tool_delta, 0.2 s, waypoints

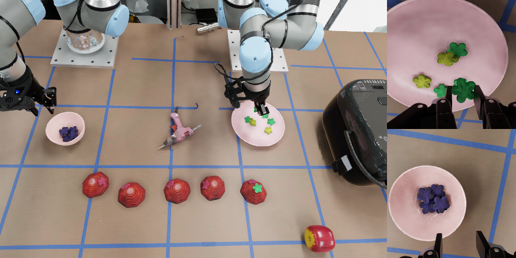R -420 681 431, 0 100 0, -98 0 -20, 43. L 284 720 503, 33 94 12, -23 -4 97, 29. Camera 802, 6 87 49, 100 -7 0

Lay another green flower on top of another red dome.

R500500500500500500501 L501499493500500500471
